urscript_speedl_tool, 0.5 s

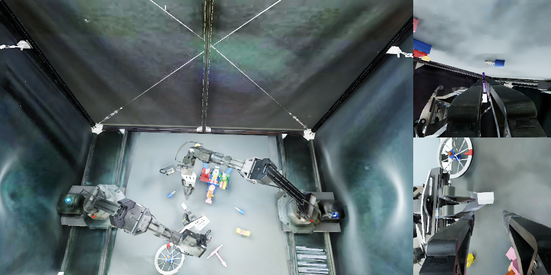R -62 1166 246, -17 56 -81, -14 80 59, 33. L -61 1199 186, -28 61 74, -82 24 -52, 1. Camera 1269, 2 90 43, 100 -3 0

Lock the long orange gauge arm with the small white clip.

speedl(in_tool([0.007, -0.002, 0.038, 0.00, -0.08, -0.07]), a=5) # right
rq_move(110) # right
speedl(in_tool([0.000, 0.000, 0.000, 0.00, 0.00, 0.00]), a=5) # left
rq_move(255) # left
